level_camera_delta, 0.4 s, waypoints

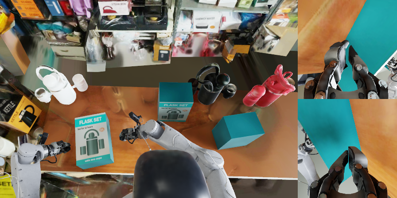R -172 1133 366, -82 57 7, 56 81 -16, 0. L -470 1139 310, 46 78 42, 51 -62 60, 0. Camera 1210, 0 88 47, 100 0 0

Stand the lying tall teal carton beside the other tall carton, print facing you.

R477510505511495501500 L505517513467481475500
